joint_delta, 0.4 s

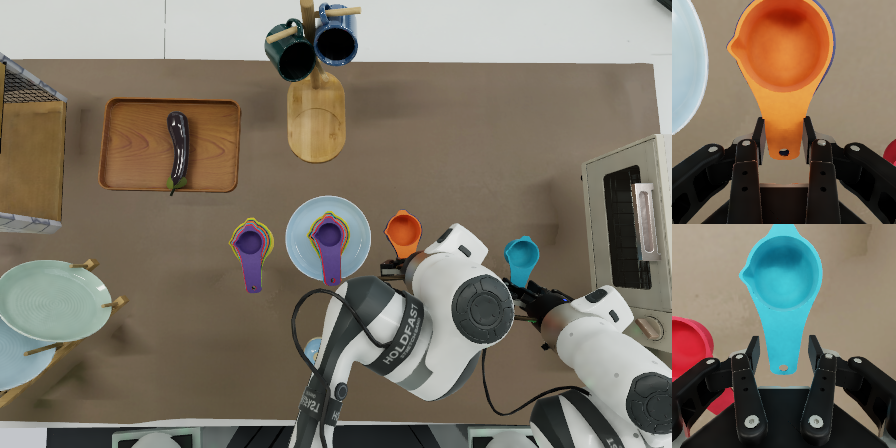R joints -3 -14 1 -168 -26 174 32, 413 -393 22, 35 -4 -94, -12 -99 0, 53. L joints 80 -53 -119 -83 -42 116 -37, 462 -153 52, 14 1 -99, 7 -100 0, 34. Camera 461 -5 753, 11 0 -99, 0 -100 0

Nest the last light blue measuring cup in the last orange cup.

R538468470502527463476447 L498518513511515470493515
